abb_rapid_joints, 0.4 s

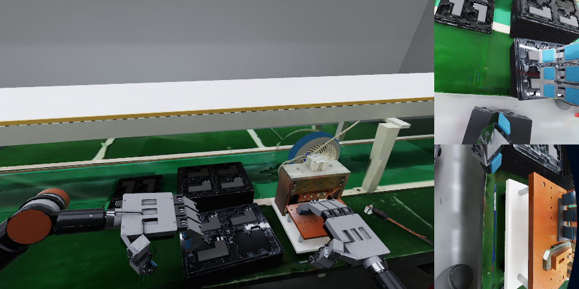R joints 103 -72 45 88 -87 -33 -71, 525 -307 105, 19 11 -98, -92 38 -13, 130, tips -103 -39 148, -156 -190 134, -129 -211 130, -99 -227 129. L joints -133 -63 -47 106 -76 -45 -144, 438 136 193, 14 21 -97, 75 -66 -4, 77, tips -103 55 141, -120 147 144, -92 163 142, -60 173 139. Torso joints 474. Base. Camera 119 0 700, 87 0 -50, 1 -100 0
T_ROB_R: MoveAbsJ [102.8,-72.2,44.7,88.4,-87.4,-32.6,-71.3], vmax, fine, tool0;
T_ROB_R: g_MoveTo 129.9;
T_ROB_R: Set_thumb [-102.7,-38.7,148.2];
T_ROB_R: Set_index [-155.8,-190.1,133.9];
T_ROB_R: Set_middle [-128.7,-210.6,130.2];
T_ROB_R: Set_ring [-98.6,-226.8,128.8];
T_ROB_L: MoveAbsJ [-132.8,-63.5,-46.8,106.3,-76.1,-44.6,-143.9], vmax, fine, tool0;
T_ROB_L: g_MoveTo 77.2;
T_ROB_L: Set_thumb [-103.2,54.5,141.3];
T_ROB_L: Set_index [-119.5,147.5,143.8];
T_ROB_L: Set_middle [-91.5,163.3,142.2];
T_ROB_L: Set_ring [-60.5,173.2,138.6];
Set_torso [474.3];
Set_base [0.0,0.0,0.0];

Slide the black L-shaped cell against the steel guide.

T_ROB_R: MoveAbsJ [103.1,-70.9,44.8,88.3,-88.2,-31.5,-69.0], vmax, fine, tool0;
T_ROB_R: g_MoveTo 129.6;
T_ROB_R: Set_thumb [-102.5,-38.9,148.2];
T_ROB_R: Set_index [-155.2,-189.3,134.3];
T_ROB_L: g_MoveTo 77.1;
T_ROB_L: Set_thumb [-102.7,53.9,141.6];
T_ROB_L: Set_middle [-91.4,163.2,142.2];
T_ROB_L: Set_ring [-60.3,173.0,138.5];
Set_base [-0.1,0.0,0.0];
